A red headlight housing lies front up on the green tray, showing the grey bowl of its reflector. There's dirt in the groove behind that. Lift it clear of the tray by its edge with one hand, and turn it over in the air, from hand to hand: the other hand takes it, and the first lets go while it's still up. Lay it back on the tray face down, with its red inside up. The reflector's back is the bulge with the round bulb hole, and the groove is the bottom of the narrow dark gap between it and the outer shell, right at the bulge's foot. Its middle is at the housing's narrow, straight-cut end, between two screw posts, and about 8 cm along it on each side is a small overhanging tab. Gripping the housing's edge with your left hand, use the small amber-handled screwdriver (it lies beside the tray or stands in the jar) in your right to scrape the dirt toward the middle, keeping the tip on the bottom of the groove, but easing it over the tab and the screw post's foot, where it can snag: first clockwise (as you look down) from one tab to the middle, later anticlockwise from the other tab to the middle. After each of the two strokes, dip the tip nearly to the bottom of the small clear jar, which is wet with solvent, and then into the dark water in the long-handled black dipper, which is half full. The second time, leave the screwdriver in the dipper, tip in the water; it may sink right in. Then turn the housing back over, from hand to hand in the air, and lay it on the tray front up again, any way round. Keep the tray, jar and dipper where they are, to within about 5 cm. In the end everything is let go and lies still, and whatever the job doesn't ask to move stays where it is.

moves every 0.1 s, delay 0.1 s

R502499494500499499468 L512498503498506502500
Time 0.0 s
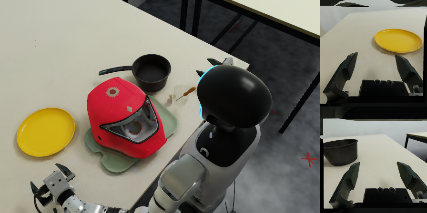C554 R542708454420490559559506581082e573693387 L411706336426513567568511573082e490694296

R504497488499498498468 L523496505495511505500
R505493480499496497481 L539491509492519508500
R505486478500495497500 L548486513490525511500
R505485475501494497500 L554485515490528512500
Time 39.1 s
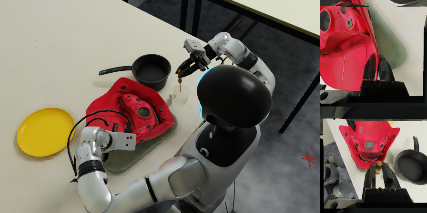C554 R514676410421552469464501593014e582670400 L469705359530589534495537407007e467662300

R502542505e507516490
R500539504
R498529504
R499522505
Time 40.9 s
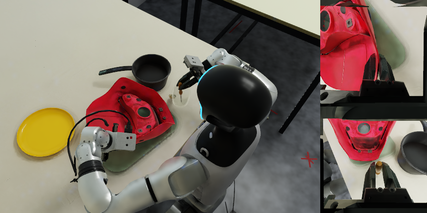C554 R515695413421553471466501594014e584676396 L469705359530589534495537407007e467662300

R500458499
R500448498
R498444501500500501490
R495446503500502503490
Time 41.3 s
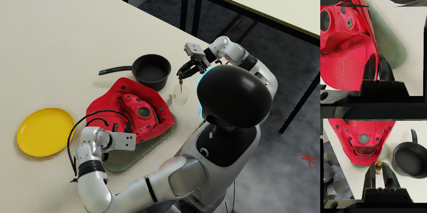C554 R515683414420553472467499594014e583671399 L469705359530589534495537407007e467662300

R480468522502508510490
R467491539504514516490
R460510549506517519490
R462515550509518519490
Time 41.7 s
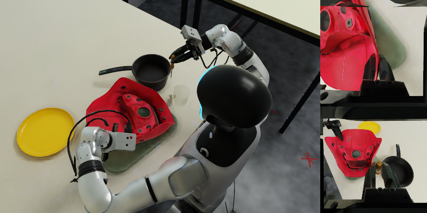C554 R505668421410540482476491597014e576669403 L469705359530589534495537407007e467662300

R475528534508512512490e486523495
R489538518506507506490
R497545505503502501490
R497546500
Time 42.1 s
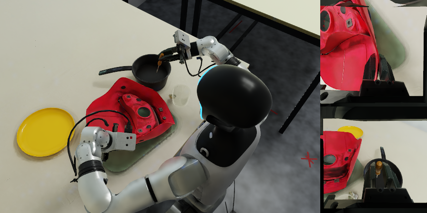C554 R498677432404529497492482598014e571677401 L469705359530589534495537407007e467662300

R499538500
R500534499
R500519499
R499509498
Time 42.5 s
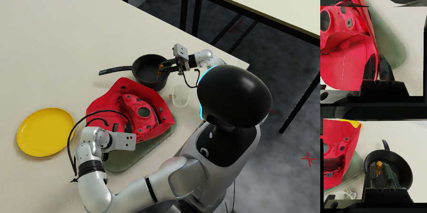C554 R497692433404528498493482598014e570683398 L469705359530589534495537407007e467662300

R499502498
R499501497
R499501497
R498501497
R498500497
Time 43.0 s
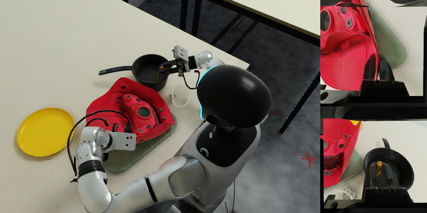C554 R497694433404528498493481598014e570683398 L469705359530589534495537407007e467662300

R499500498
hold
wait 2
R500487500
R500475500
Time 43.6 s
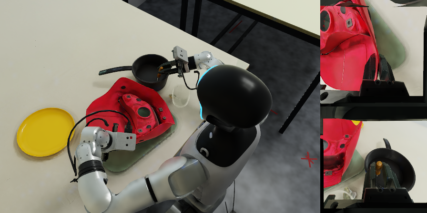C554 R497694432404529497492481598014e570683398 L469705359530589534495537407007e467662300

R500457501
R500445501
R503445493498498503490
R507450484495496504490
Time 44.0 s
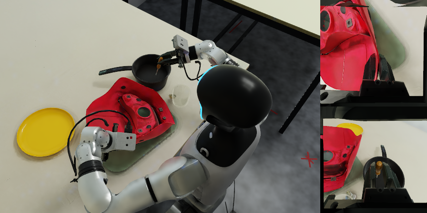C554 R497679432404529497491480598014e571678400 L469705359530589534495537407007e467662300

R514475463490489506490
R520493448487484508490
R521506437486481511490
R518505436487481512490
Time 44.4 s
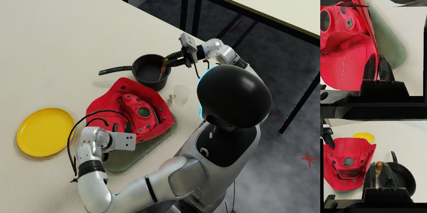C554 R502674419404523481479492597014e577678398 L469705359530589534495537407007e467662300

R514508436489482513490e521521472
R511512437489483512490e517519471
R508517442490484510490
R506519448491486508490
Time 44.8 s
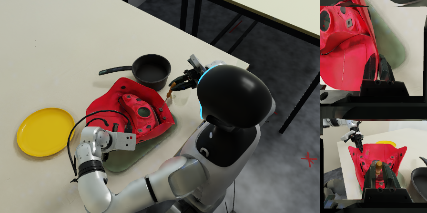C554 R507679399408508462462503592014e584685389 L469705359530589534495537407007e467662300

R504514469495492504490
R502507486498496502490
R500502497
R500502499
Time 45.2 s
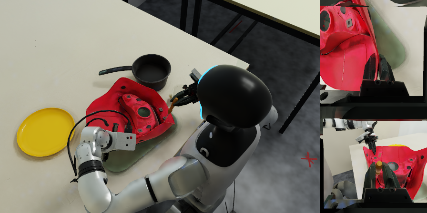C554 R509683386413498450450506587014e586690383 L469705359530589534495537407007e467662300

R500503500
R501502500
R501502500
hold
hold
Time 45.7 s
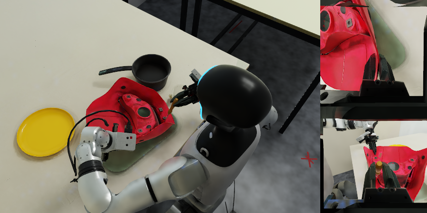C554 R509683386413497450450506586014e585690382 L469705359530589534495537407007e467662300

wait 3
R498503500
R497505499
R497506498501501499490
R497506498
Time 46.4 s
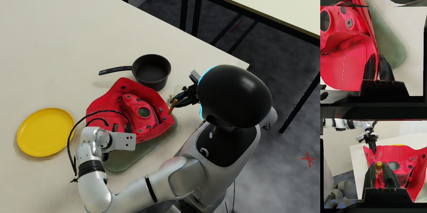C554 R509684386413497450450507586014e585691382 L469705359530589534495537407007e467662300

R496507497
R496506497
R496507498
R496507498502500500490
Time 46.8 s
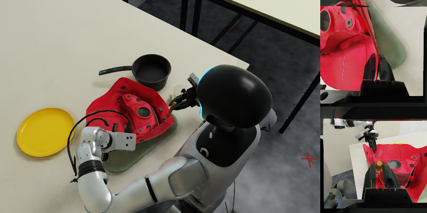C554 R508686384413498451451507587014e585692381 L469705359530589534495537407007e467662300

R496506498
R496506498
R496506498
R496505498
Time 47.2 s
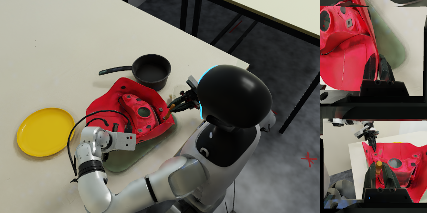C554 R507689384413498451451506587014e584693380 L469705359530589534495537407007e467662300

R496505498
R495504498
R495503497
R494503497
